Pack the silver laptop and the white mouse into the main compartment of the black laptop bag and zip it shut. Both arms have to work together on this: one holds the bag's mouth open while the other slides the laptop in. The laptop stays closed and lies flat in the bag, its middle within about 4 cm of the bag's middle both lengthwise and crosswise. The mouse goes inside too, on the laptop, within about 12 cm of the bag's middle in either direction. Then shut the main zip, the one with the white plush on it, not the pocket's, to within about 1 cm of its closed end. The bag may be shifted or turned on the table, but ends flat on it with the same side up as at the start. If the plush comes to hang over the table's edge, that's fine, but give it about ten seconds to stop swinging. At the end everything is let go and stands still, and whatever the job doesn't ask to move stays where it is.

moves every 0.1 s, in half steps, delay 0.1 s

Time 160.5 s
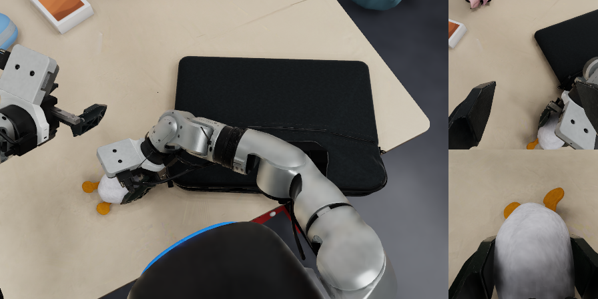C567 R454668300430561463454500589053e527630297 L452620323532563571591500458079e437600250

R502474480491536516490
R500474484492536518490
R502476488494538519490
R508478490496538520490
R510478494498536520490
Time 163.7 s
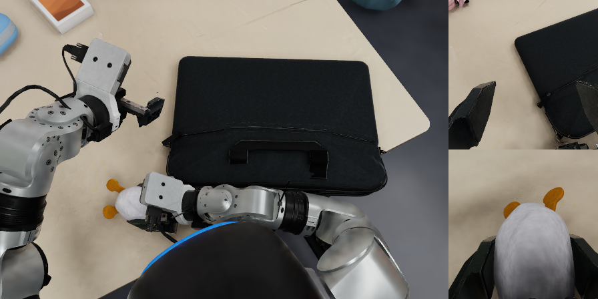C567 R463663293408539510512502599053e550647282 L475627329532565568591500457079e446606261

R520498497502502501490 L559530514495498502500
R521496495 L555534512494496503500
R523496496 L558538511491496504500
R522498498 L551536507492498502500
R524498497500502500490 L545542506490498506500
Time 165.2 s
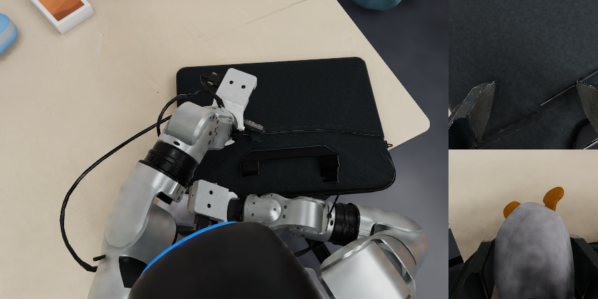C567 R481661290408537512513501599053e568641275 L509658330524585546591496459079e478612273

R546498500 L498536495503502506500
R537496502 L491536488500502509500
R530498503 L484536484497502510500
R528500504 L481540480493502512500
R523500504 L479542479492502514500
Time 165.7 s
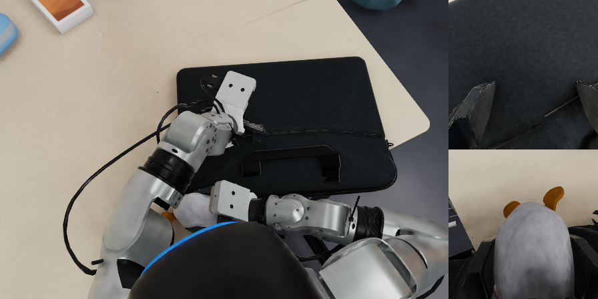C567 R489660290408537511513501599053e575636272 L511660331528581551591494459079e477615272

R521500503 L478544478491500513500
R520502504 L479546477491500513500
R520502504 L474548477490500515500
R520504504 L472550476490500515500
R516504504 L472550476489500517500
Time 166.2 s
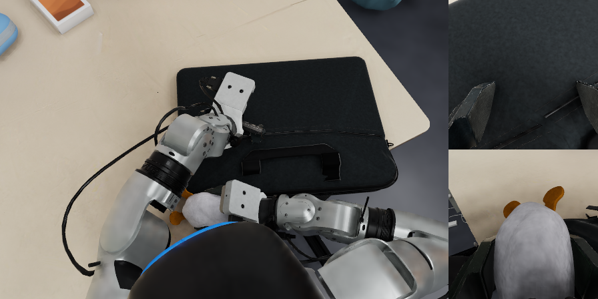C567 R493660289408537511513501599053e577633271 L511660332530580552591494458079e476616272

R509504505 L475548475489500517500
R507506504 L472548476488498518500
R505506503 L473548474488498518500
R505506503 L472548476486498517500
R505506503 L472548476486498517500
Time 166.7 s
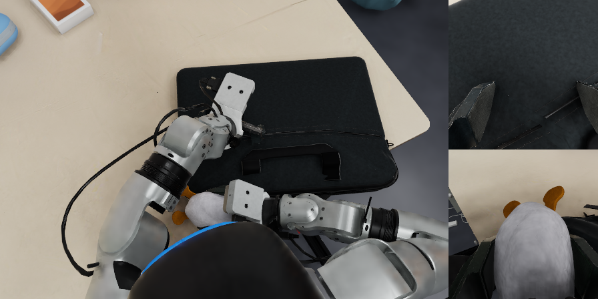C567 R493659290408536511512501599054e578632271 L511660332530579553591494458079e475616272

R505506503 L473550474486498517500
R504506502 L473548474486498517500
R504504502 L472548476486498517500
R502504501 L473550474486498517500
L472548476487500516500
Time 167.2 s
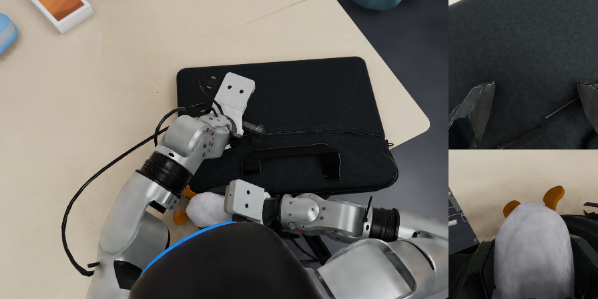C567 R494660290408537512513501599054e578632271 L511660332530580553591494458079e475616272

L472548476489500517500
L473548474489500517500
L473548474486498517500
L473548474486498517500
L472550473486498517500
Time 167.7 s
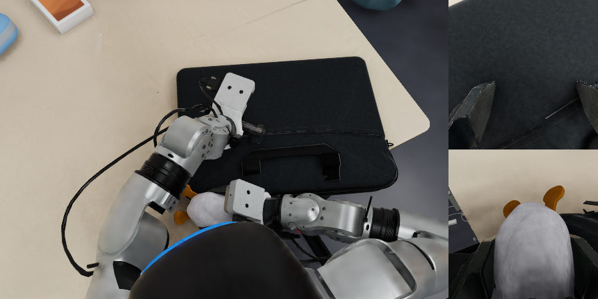C567 R494660290408538512513501599054e578632271 L511660332530579553591494458079e475617272

L473548474486498517500
L473548474486498517500
L472550473486498517500
L473548474486498517500
R530498496500496500490 L473548474486498517500
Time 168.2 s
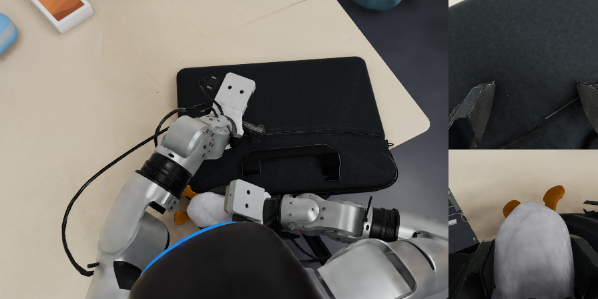C567 R494660290408538512513501599054e579630270 L511660332530579553591494458079e475616272

R559498492500492500490 L472550473484498516500
R557492495502490501490 L472550473486498517500
R556484499504492505490 L472550473486498517500
R564488496503492504490 L473548474486498517500
R557492497502494501490 L473548474486498517500
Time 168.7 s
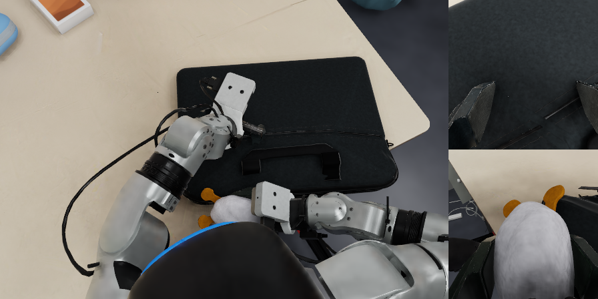C567 R508661287408539507508502600054e584621267 L511660332529579553591495458079e475616272

R556488501504494502490 L472550473484498516500
R568492501 L472548473485498515500
R559494501 L472550473485498515500
R563496503503496499490 L474548472487500516500
R571498500 L473548474486500517500
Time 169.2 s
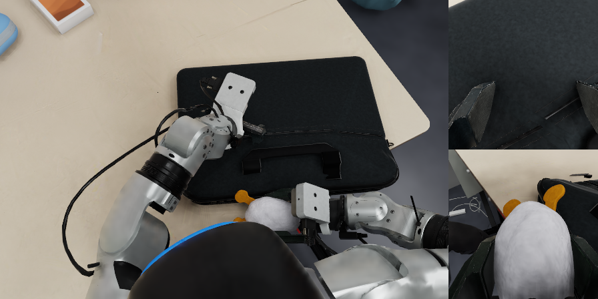C567 R520659287408539505505500600054e587612262 L511660332530579553591494458079e476616272

R564500501 L474548472486500517500
R567500503499500497490 L471550475483498518500
R577502501 L469550474485498519500
R568504501497504496490 L466550474485498519500
R571504503498508495490 L467548473486498517500
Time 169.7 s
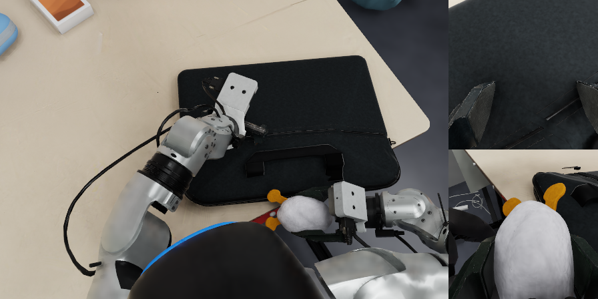C567 R534658288408539505505499600054e588609259 L512660332531579553590493457079e476616272

R580506503497510494490 L464548473485498519500
R573506504497510494490 L466548474485498519500
R577508506497514494490 L464548473485498519500
R585508503495520493490 L464548473485498519500
R576508503497518494490 L464548473485498519500
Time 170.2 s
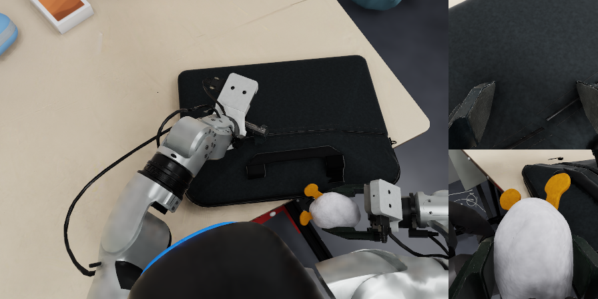C567 R548658290409539512512499599054e588609256 L513660332531579553590493457080e476617272

R578506504495520493490 L464548473485498519500
R587506504495522493490 L463548475485498519500
R573506504495520493490 L464548473485498519500
R578506504496526491490 L463548475485498519500
R586506502494532490490 L463548475487498520500
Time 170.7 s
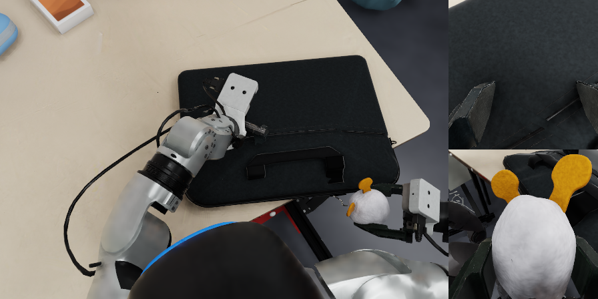C567 R561658291412541523525500597054e588612252 L513660332531579553590493457080e476617272

R572506501495528493490 L463548475487498520500
R574504502495532493490 L463548475487498520500
R585504503495538493490 L464548473485498519500
R596502508493546492490 L464548473485498519500
R598502508493550492490 L464548473485498519500
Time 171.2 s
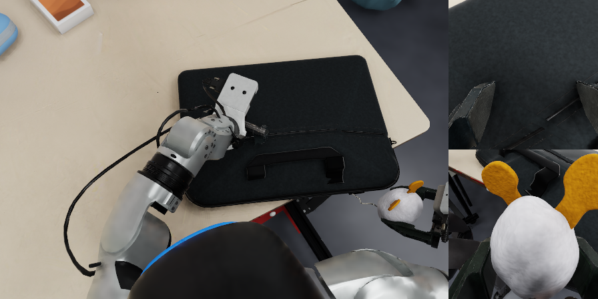C567 R576659293420543543547501588054e587615250 L513660332531579553590493457080e476617272

R594500508495550493490 L463548475485498519500
R592500512497550494490 L463548475485498519500
R588498514497550494490 L464548473485498519500
R588498514497550494490 L463548475487498520500
R582498525498550495490 L463548475487498520500
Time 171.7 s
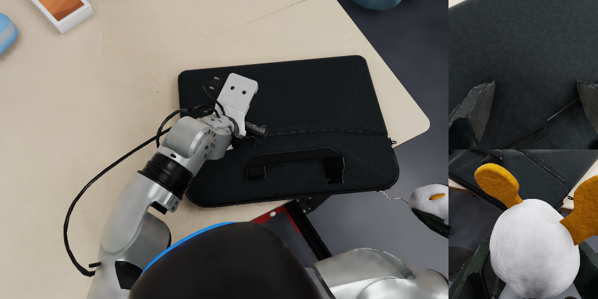C567 R591660297438545564573503568053e586617250 L513660332532579553590493457080e476617272

R578498532498552495490 L464548473487498520500
R569496549498552495490 L463548475487498520500
R560494565501552494490 L463548475485498519500
R546496574501550494490 L464548473485498519500
R536498575501548494490 L463548475485496519500
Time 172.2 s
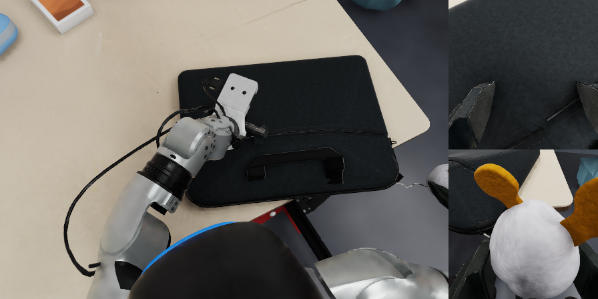C567 R600660310462544581591504541053e587616252 L513660332532579553590493457080e476617272

R529498555500536496490 L463548475485498519500
R524496556502534496490 L464548473484498521500
R521496566505536496490 L464548473484498521500
R516494562506530494490 L463548475487498520500
R512494561505530496490 L463548475487498520500
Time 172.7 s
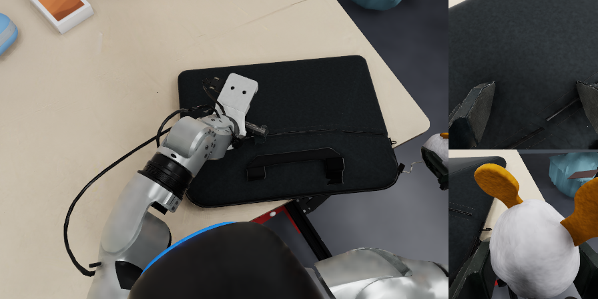C567 R600661324480544587598504521053e587614256 L513660332531579553590493457080e476617272

R510494569506530494490 L464548473487498520500
R509492558505526496490 L464548473485498519500
R508492555503524495490 L464548473485498519500
R505490562503524495490 L464548473485498519500
R499490572506524494490 L463548475485498519500
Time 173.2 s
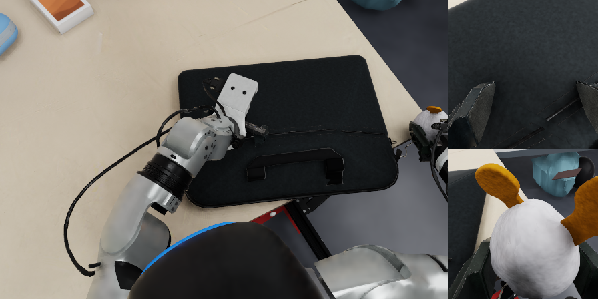C567 R598663337495544589600503504053e587616262 L513660332531579553590493457080e476617272

R497490571506524494490 L463548475485498519500
R491490570505518496490 L463548475485498519500
R486484567505512496490 L464548473485498519500
R506490540501512494490 L463548475485498519500
R510492531502512492490 L463548475485498519500
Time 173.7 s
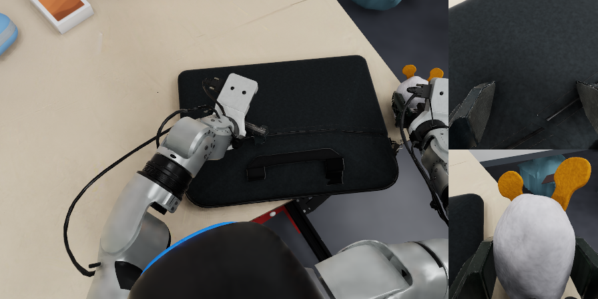C567 R594663350506544590600504491053e584620271 L513660332532579553590493457080e476617272

R504486534504508493490 L463548475485498519500
R503486536506508494490 L464548473486496522500
R507486524504506493490 L463548475486496522500
R508482523506506494490 L464548473487498520500
R505480523506504494490 L464548473485498519500
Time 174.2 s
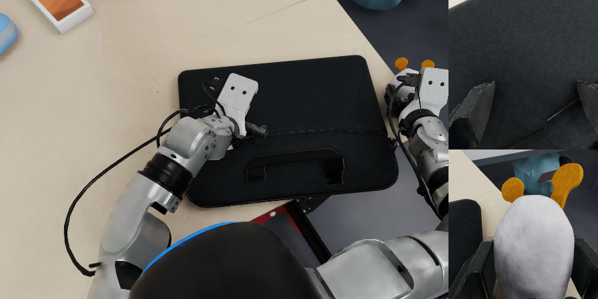C567 R593665355510545589599503487053e581622275 L513660332531579553590493457080e476617272

R503478527507504495490 L464548473485498519500
R506476526507504495490 L464548473485498519500
R506476526509502496490 L464548473485498519500
R505476523507502495490 L464548473485498519500
R505476519509502496490 L464548473484498521500
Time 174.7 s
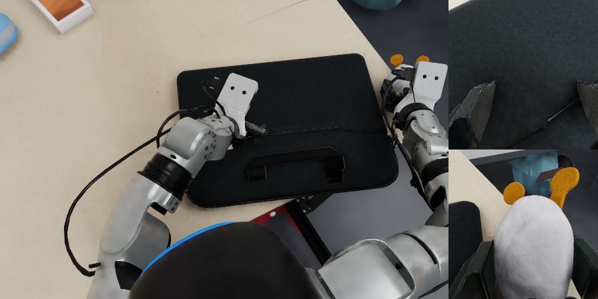C567 R592665358512545588599503486053e580623277 L512660332531578554590493457080e476617272

R507474516507502495490 L464548473485498519500
R507472516509502496490 L464548473483498518500
R507474513509500496490 L465548472483498518500
R507472513509500496490 L464548473483498518500
R508472514509500496490 L464548473485498519500
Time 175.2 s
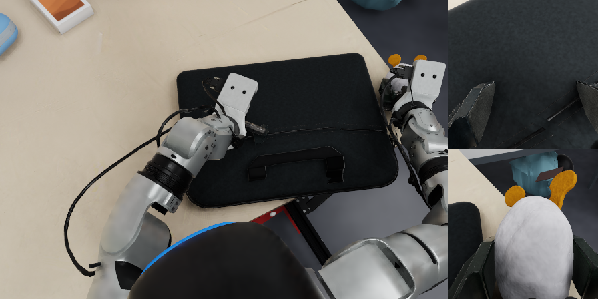C567 R591666358512546588599502486053e580624278 L512660332531579554590493457080e476617272

R508472514509502496490 L465548472485498519500
R509474512509502496490 L464548473485498519500
R508472514509500496490 L464548473485498519500
R507474513508500498490 L464548473483498518500
R507476513508502498490 L465548472485498519500
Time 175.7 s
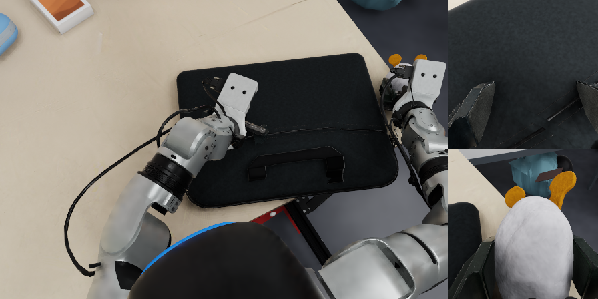C567 R592665358512546588599501485053e580623278 L512660332531578554590493457080e476617272

R505476512508502498490 L465548472485498519500
R505476512508500498490 L464548473485498519500
R505476512508500498490 L465548472483498518500
R505476512508500498490 L465550472483498518500
R509484500500502500490 L464548473483498518500
R510492490493500501490 L464548473483498518500
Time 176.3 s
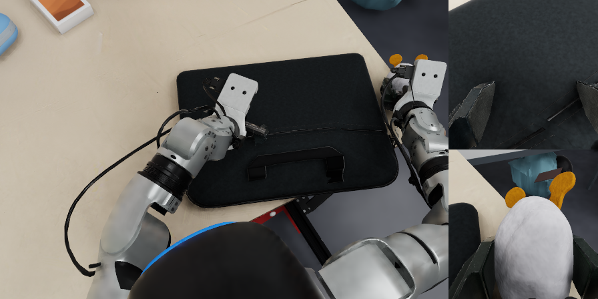C567 R592665358513546588599501485053e580623278 L512660332531578554590493457080e476617272

R510500482485500503490 L465548472482498520500
R508504482484502505490 L465548472484498521500
R507510479481502505490 L467522477485498519500
R507514474481502505490 L470496479485498519500
R507514479484502505490 L471472482484498516500
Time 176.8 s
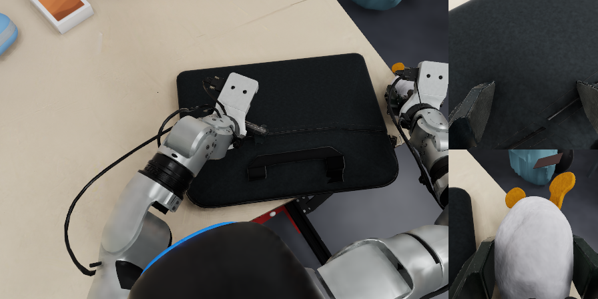C567 R594667354512556582599500486053e581619277 L510659331526582551591498458080e476615272

R507514483487502502490 L482452492489498508500
R507512488492502502490 L494440503
R507512488493502501490 L494444506
R506510489495502502523 L486454504
R506510489495502502523 L479458505502500501500
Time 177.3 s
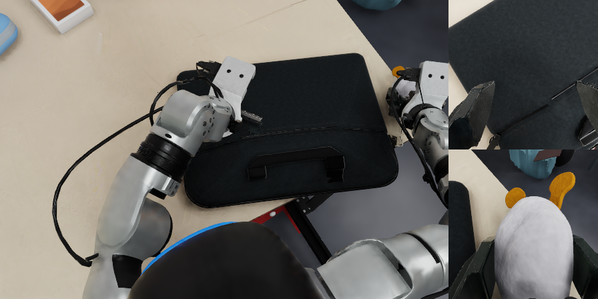C567 R594667352511560580599500486060e582618277 L507648331523585548591499459080e476607274

R507508492496502503516 L471460502505498498500
R504500497 L468460500508500498500
R503488499 L462460495511500497500
R501476498 L454464493513500498500
R503450499 L448466490516500495500
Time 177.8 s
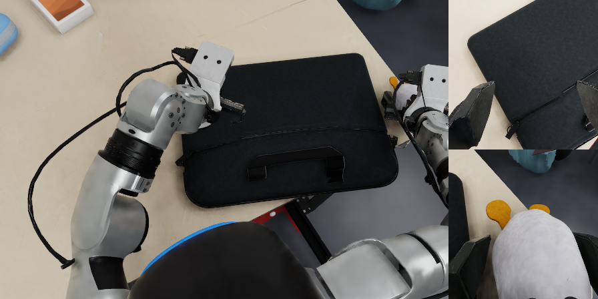C567 R595668350511562578599501486075e583616275 L498640331523582553592498462080e468606272

R501430503 L444466490518500496500
R498426499 L439470487519500495500
R493430496505500503500e512472475 L437472486522500494500
R492448502507500504500e508496477 L460482489516502495500
R494446490508496502500 L465484490516502495500
